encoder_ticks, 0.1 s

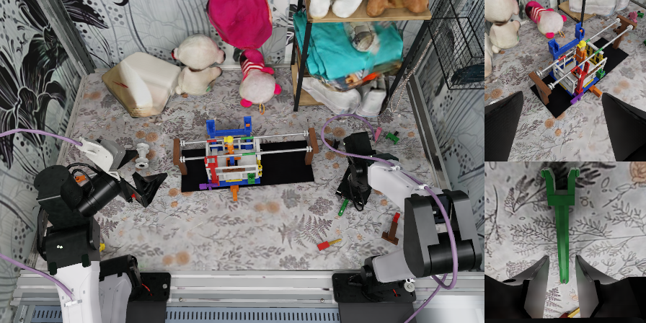R joints 8 84 41 -35 8 38, 239 -275 22, 24 -11 -96, -51 -86 -3, 30. L joints 14 29 42 -25 52 9, 211 222 295, 78 -61 -14, -61 -79 -1, 89. Camera -157 -10 963, 49 3 -87, 1 -100 -3
2135,3003,2519,1654,2138,2484,30,2204,2380,2522,1761,2638,2149,89

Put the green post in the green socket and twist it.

2138,3017,2516,1667,2153,2483,30,2204,2380,2522,1761,2638,2149,90
